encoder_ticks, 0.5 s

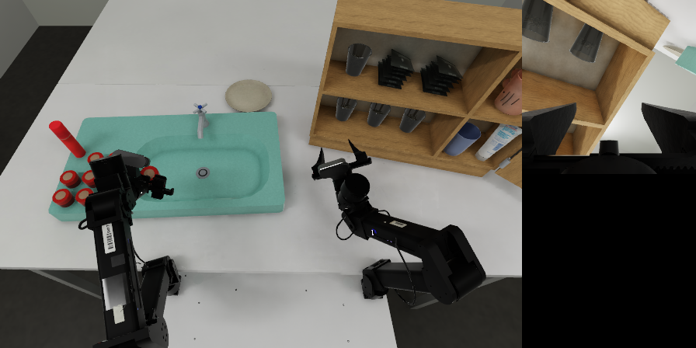R joints 27 73 23 53 24 -29, 358 -190 139, 100 8 6, -4 89 -45, 81. L joints 20 46 59 -58 14 27, 227 333 170, 74 -1 -68, 18 97 18, 47. Camera -193 29 837, 54 1 -84, 1 -100 0
2350,2876,2308,2650,2316,1713,81,2275,2572,2715,1393,2206,2360,47

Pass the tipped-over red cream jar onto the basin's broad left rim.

2209,2986,2475,2398,2257,2088,82,2435,2686,2744,1382,2084,2140,34
